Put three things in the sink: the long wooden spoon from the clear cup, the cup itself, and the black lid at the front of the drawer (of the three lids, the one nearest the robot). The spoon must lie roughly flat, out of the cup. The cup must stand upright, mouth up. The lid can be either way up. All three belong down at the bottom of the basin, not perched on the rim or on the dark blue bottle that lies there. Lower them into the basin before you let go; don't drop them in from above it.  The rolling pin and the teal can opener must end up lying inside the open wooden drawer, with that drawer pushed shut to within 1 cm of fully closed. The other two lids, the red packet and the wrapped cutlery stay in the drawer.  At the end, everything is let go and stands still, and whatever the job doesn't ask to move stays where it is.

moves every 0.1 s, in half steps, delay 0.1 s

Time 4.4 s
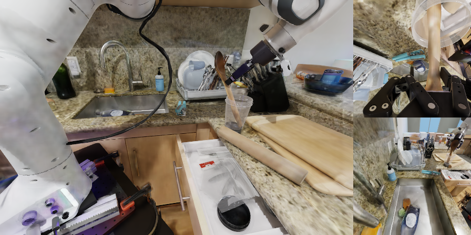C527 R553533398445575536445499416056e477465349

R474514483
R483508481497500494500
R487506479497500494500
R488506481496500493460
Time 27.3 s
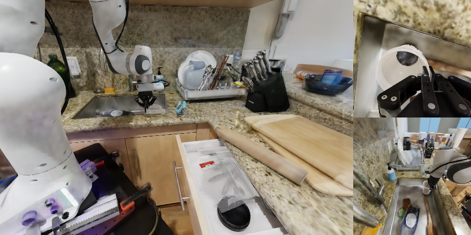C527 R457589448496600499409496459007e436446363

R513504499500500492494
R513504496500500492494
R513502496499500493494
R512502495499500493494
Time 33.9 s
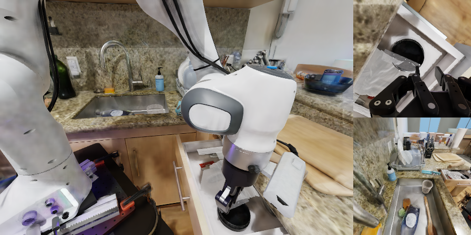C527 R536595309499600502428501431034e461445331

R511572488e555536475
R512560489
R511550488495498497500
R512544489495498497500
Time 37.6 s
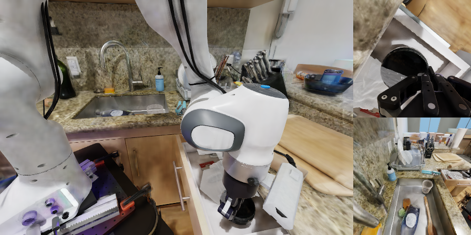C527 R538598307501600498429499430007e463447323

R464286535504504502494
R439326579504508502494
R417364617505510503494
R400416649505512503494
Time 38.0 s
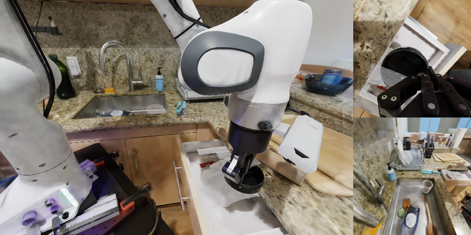C527 R536571312501600498427500432007e441436320

R392452664503514503494
R389472667503514503494
R390480662503514503494
R393480660503516503494
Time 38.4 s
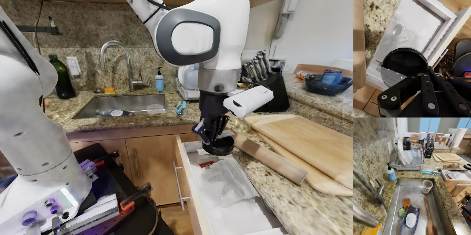C527 R523565336501600499423500436007e426433320

R398478659501516501494
R398476661504516502494
R397476664505518503494
R397478664505518503494
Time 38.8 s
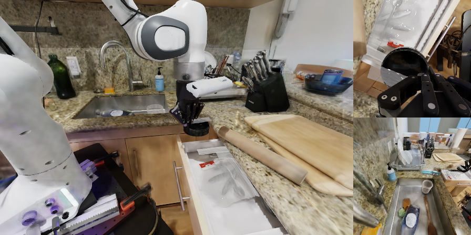C527 R509564360502600498419500442007e419432321

R400478664504518504494
R400480664505518506494
R402478666505518506494
R406478670504518507494
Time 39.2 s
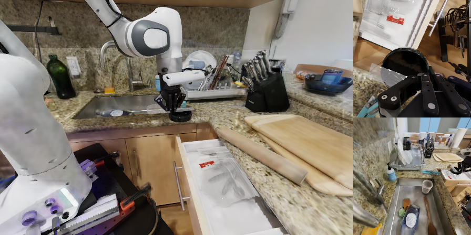C527 R495564383503600498415502448007e415433324

R407480675504518507494
R408484679504518510494
R408488682502518511494
R406490683501518513494
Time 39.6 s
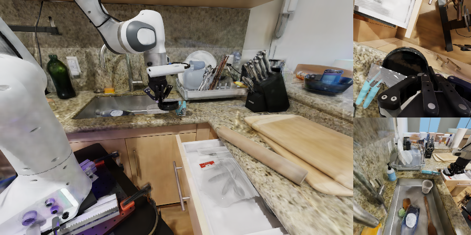C527 R481562406505600500411505455006e416433328

R406490683501518513494
R411492682499516511494
R412492681498516510494
R414494679497516508494
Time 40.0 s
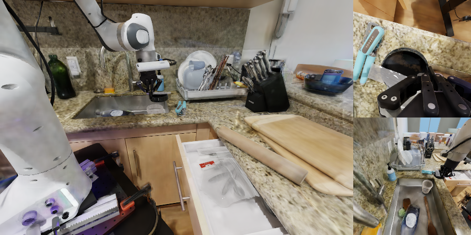C527 R467561431504600502407504463006e423434337

R415494681495516510494
R416506682494516508494
R419516682494516508494
R432552673494514508494e560590648
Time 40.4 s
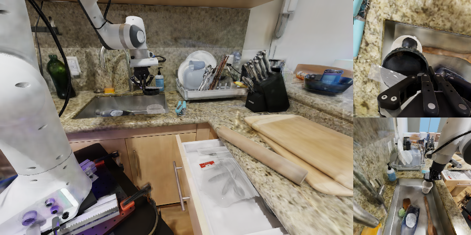C527 R454560455503600503405504470006e432439350

R443584664493512507494e551606653
R467626631491508505494
R484654608491506502494
R499662576493504501494
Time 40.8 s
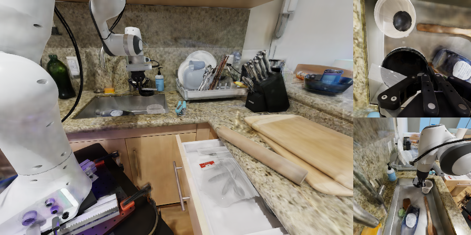C527 R443571475501600502403501474006e439451368

R507660558
R509652543
R510646532
R508632527
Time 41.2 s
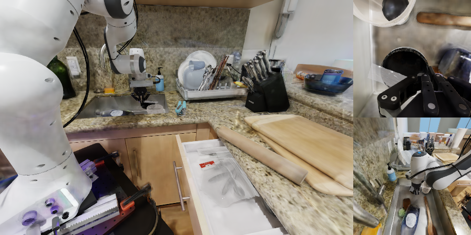C527 R443595481499600500403499475006e443465381

R509620525
R509596522
R509574522
R512558522
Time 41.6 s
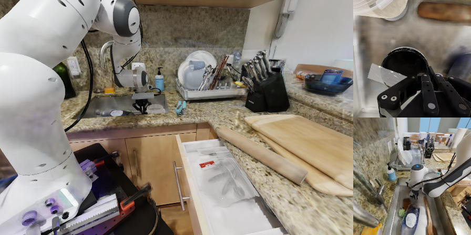C527 R442613481498600500403498476006e445476388

R513550521
R512534519
R512520516
R511510515
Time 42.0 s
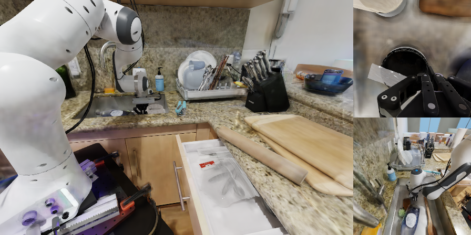C527 R442620482498600500403498476006e446481390

R511502515
R512502513
R511502512
R508504509
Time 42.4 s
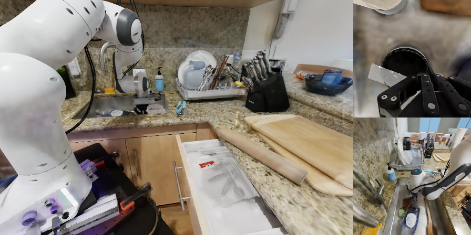C527 R443620483499600501403499476006e445482391

R504504504
R503502500
hold
R502500496
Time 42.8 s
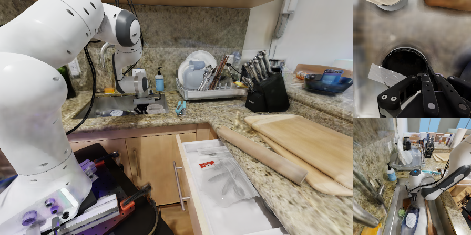C527 R443621485501600501403501475007e444483392

R502498496
R500498494
R499498496
R497498497
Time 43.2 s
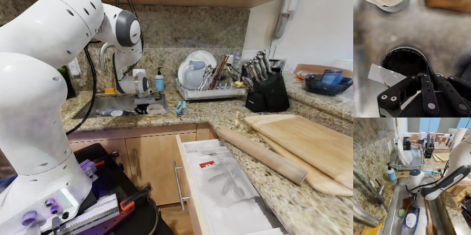C527 R444621484501600500403501476007e444483392

hold
hold
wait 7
R499498499500500503528
R499496499500500503528
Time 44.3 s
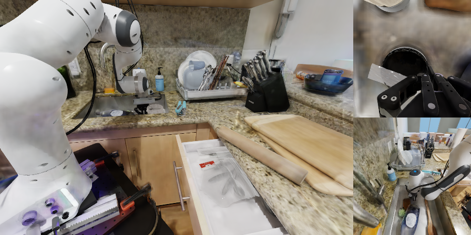C527 R444621484501600500403501476007e444483392

R500496497500500503526
R501494499500500503516
R501468499499500501506
R500444497
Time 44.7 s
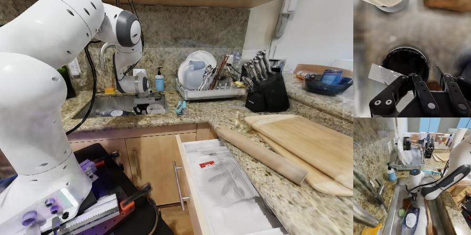C527 R444620484500600500403500476034e444482391

R500396497
R499358496
R499332490
R501320483
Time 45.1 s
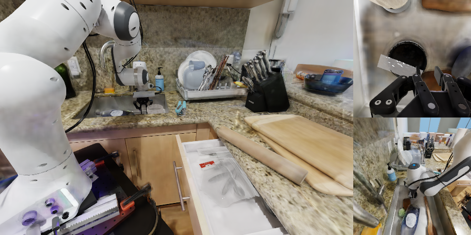C527 R444607487499600500403499477034e444476388

R503320476
R503324473
R519334461500498500500
R535342452501502499500
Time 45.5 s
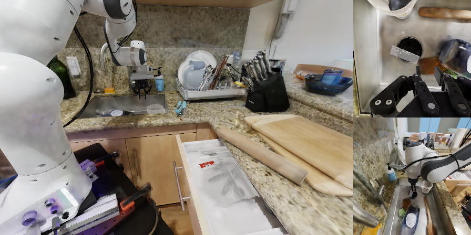C527 R444580487499600500403499477034e442463379

R575372428501508499512
R607398407500514497512
R634440388499518499519
R644470379500520500509
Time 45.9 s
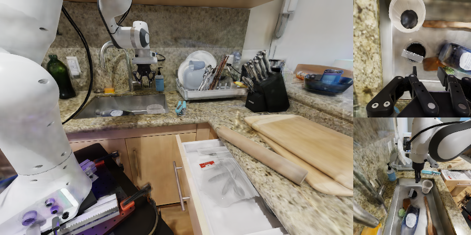C527 R454559479500600500402500482046e441452368

R647488376500522500518
R648496378501522499510
R649498385503522497518
R649496391506520497510
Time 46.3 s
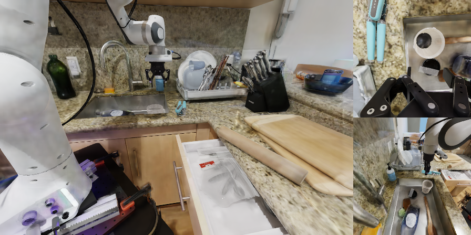C527 R477557462498600497400498494065e443446358

R648510410507516496512
R647524427507514496500
R621534456507508496500
R595540480507504496500
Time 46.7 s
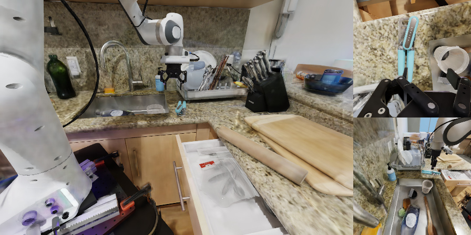C527 R500557447498600497400499504078e446444353

R556534503506500497500
R533526516506498497500
R520514522506498497500
R519508521507498496500
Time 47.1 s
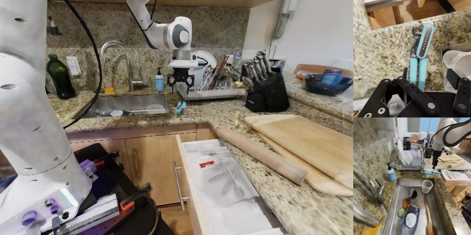C527 R507561443498600497400498506078e449446353

R519506521507498496500
R517506519506498495500
R515508516
R512508511
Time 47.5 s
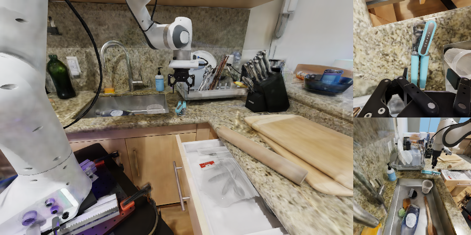C527 R508561445499600499400499505078e450446353

R510506505
R506502500
hold
hold
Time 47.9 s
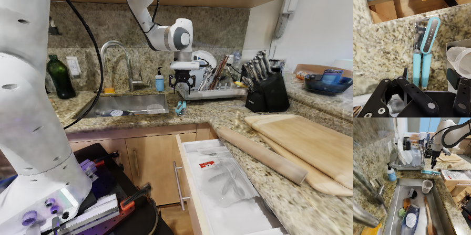C527 R509562446500600500400499505078e451447354

hold
hold
R502498496
R502498496
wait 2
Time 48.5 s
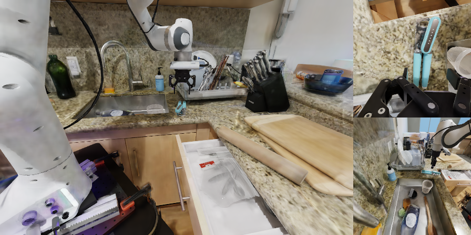C527 R509562446500600500400500505078e451447354

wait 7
R497522497
R497548494
R498580491500502503500
R496608493501504501500
R499610496501504501495
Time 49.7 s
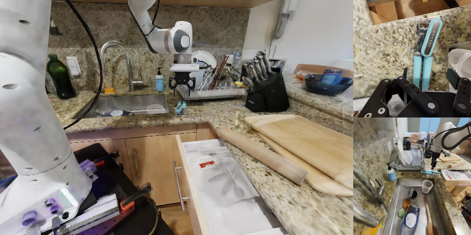C527 R509566445500600499400500505078e452448355

R499600499501504501495
R498578504
R500562506
R498540507
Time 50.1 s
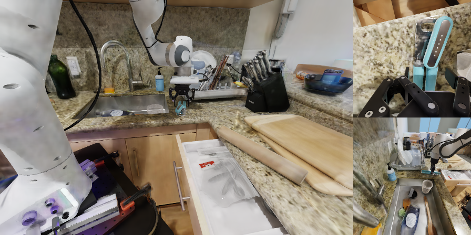C527 R509580443499600499400499506073e456452358

R500524506
R500514506
R500510506
R500510506
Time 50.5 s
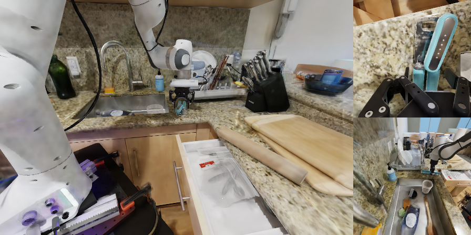C527 R509582444499600499400499506073e457453359

R500510506
R500510503501500499460
R500510503501500499460
R500508500501500499460
R499504499500500500460
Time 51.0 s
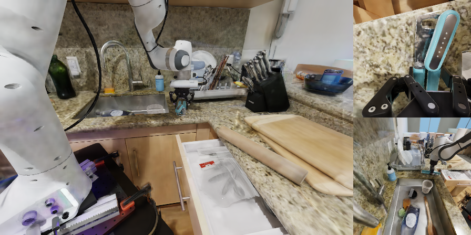C527 R509583445500600500400500506055e457453359

R497502497500500500460
R497502497500500500460
R497502497500500500460
R497502497
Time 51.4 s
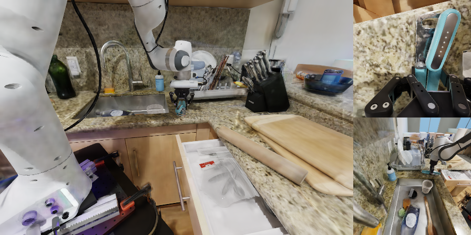C527 R509583445500600500400500506051e457453359

R497502497
R497502497
R497502497
R497502497
R497502497
R497502497
R497502497
R497502497
R497502497
R497502497
R497502497
R495480488
R492456483
R491414457
R489374434
R506370390500496494490
R514384353500492494490
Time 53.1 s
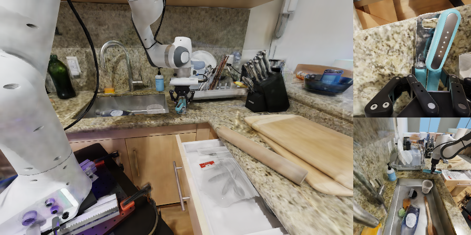C527 R510577441502600500400502507051e454450356

R522418324500490492490
R527448312500490492490
R534466314503488489490
R535474321505488488490
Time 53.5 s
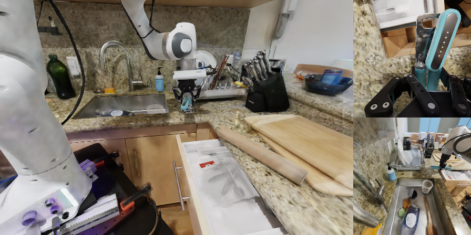C527 R516568417507600499400507503051e445440343

R537474325506488486490
R539472328506488486490
R542470331506486486490
R543470332505486485490
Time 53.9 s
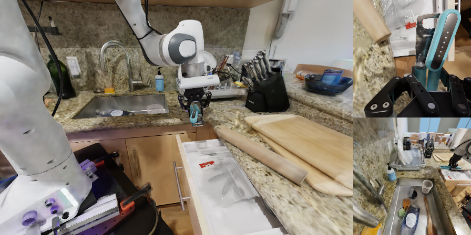C527 R524569390513599500401513499051e439436334

R546474335507488483490
R547478337507488483490
R549490338505492482490
R550500340507494481490
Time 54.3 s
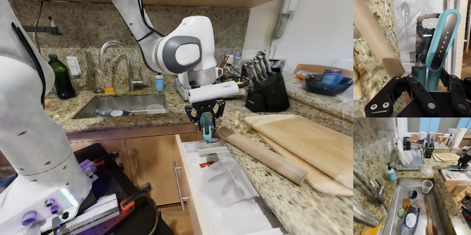C527 R531569364520598501402520495051e435434328

R551522347507496481490
R552540351507498481490
R549570381504500483490
R549596405502500487490
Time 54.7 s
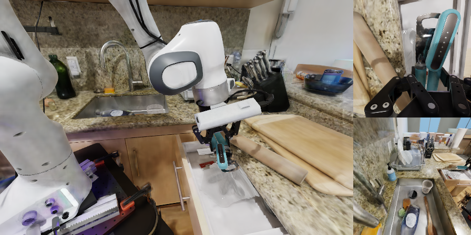C527 R537573340529596505404529496051e438435324

R546618443500498492490
R545634473500496494490
R548636494
R552634501
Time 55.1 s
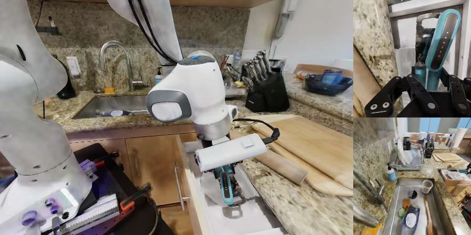C527 R539590329532594504406533496051e455442324

R551610506
R549586507
R546562510
R543544512503496495490
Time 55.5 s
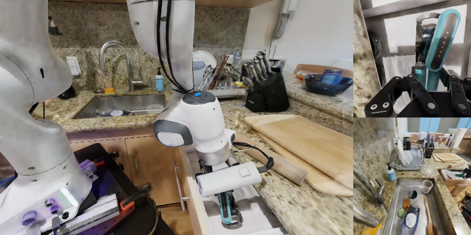C527 R541607328532595504405532496051e473453319

R539524511502496496490
R533508510
R531498510
R526498509
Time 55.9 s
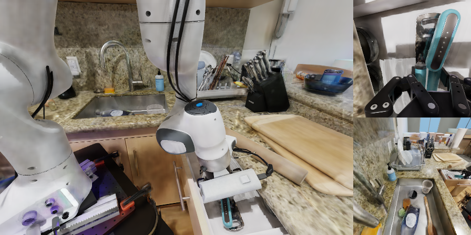C527 R543612328532594504406533496051e478458318

R524498508
R524498508
R521498508
R514500506
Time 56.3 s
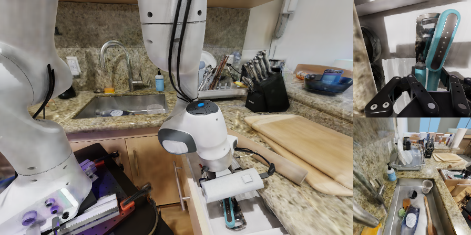C527 R545611329533594504406534495051e478458318

R507500505
hold
R496500498
R495500497
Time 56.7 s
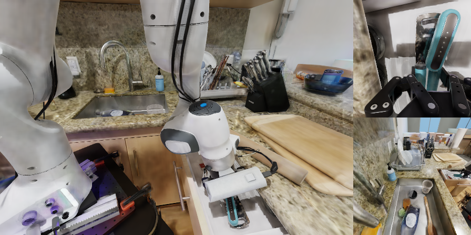C527 R547611330534594505406534494051e479459317

R493500498
R494500500
R494500500
R494500500
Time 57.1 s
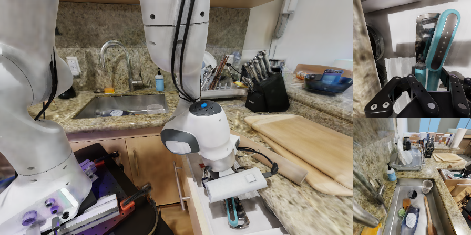C527 R547611330534594505406534495051e478459317

R494500500
R496500498
R497498500
R497498500
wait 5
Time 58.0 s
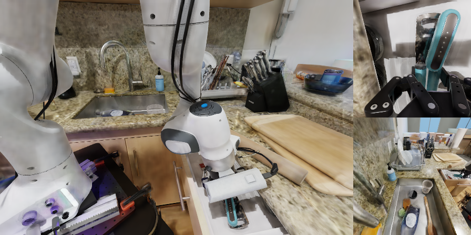C527 R546612330533594505406533495051e478459317

R497498500500500500514
R497498500500500500513
R497496500500500500513
R496494498500500500506
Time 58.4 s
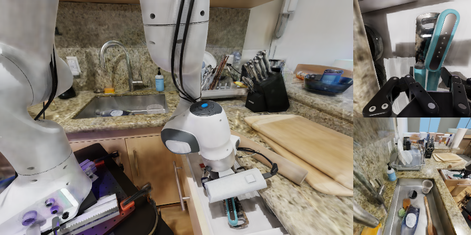C527 R546612330533594506406533495061e478459317

R492470497
R486450496
R480414496
R473388494
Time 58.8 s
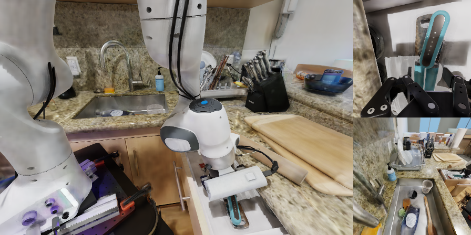C527 R546609330533594506406533494064e475456318

R471356494
R465332494
R479320503497496503500
R491314514495486507500
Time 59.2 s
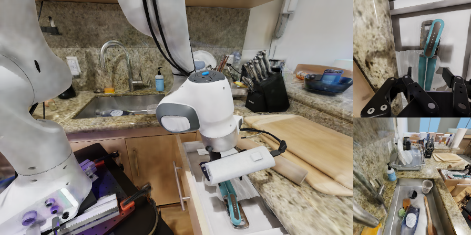C527 R544591329532595506406532493064e459444321

R527336533490470519507
R557362540487456528507
R591392542481448533511
R620420541480442534505
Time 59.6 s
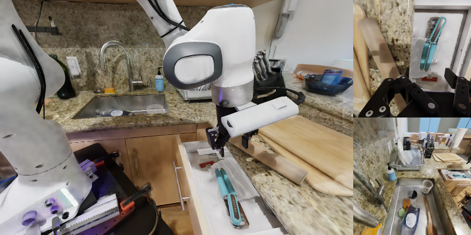C527 R545566335521597508405522476071e439435323

R641454538478444533507
R660482534480448531500
R652518523485464522500
R637542512488480513500
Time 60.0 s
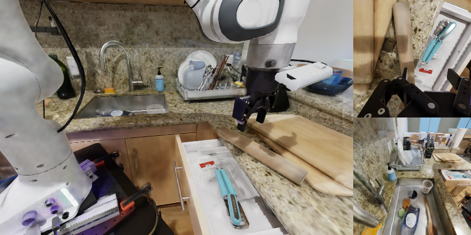C527 R558552342504600504413506451079e447438325

R601550498491490505500
R568544492491494502500
R546530488493496501500
R533518486493498501500
